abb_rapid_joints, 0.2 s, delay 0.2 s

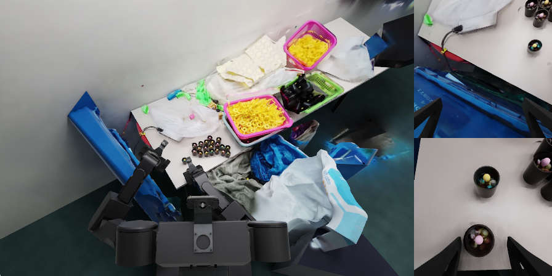R joints -16 -1 42 -81 -9 -13 56, 430 67 25, 53 31 -79, 49 -87 -1, 55. L joints 22 -34 -26 111 22 -4 -82, 448 230 191, 58 1 -81, -49 -80 -36, 99. Camera -117 -4 1301, 52 -1 -86, -2 -100 1
T_ROB_R: MoveAbsJ [-15.5,-1.5,42.4,-81.3,-9.0,-13.0,55.8], vmax, fine, tool0;
T_ROB_R: g_MoveTo 55.2;
T_ROB_L: MoveAbsJ [22.4,-34.5,-26.4,111.2,22.4,-3.9,-82.5], vmax, fine, tool0;
T_ROB_L: g_MoveTo 98.7;

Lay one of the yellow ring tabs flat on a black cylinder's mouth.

T_ROB_R: MoveAbsJ [-27.0,1.6,38.7,-86.7,-15.4,-11.0,76.8], vmax, fine, tool0;
T_ROB_R: g_MoveTo 56.0;
T_ROB_L: MoveAbsJ [22.6,-34.3,-26.5,111.4,22.4,-3.8,-82.9], vmax, fine, tool0;
